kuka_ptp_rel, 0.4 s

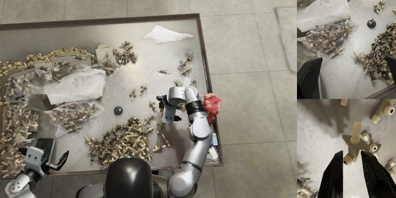R joints -85 -44 72 53 -17 -69 56, 329 -122 40, 3 25 -97, 18 95 25, 21. L joints 37 64 100 -38 -59 85 -64, 161 272 206, 73 -33 -60, -39 -92 3, 82. Camera 61 -49 985, 31 -1 -95, -7 -100 -1

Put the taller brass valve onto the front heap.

R: PTP_REL {A1 -1.08, A2 -0.68, A3 0.43, A4 -0.29, A5 3.13, A6 -0.28, A7 2.61}
R: GRIP(0.0)
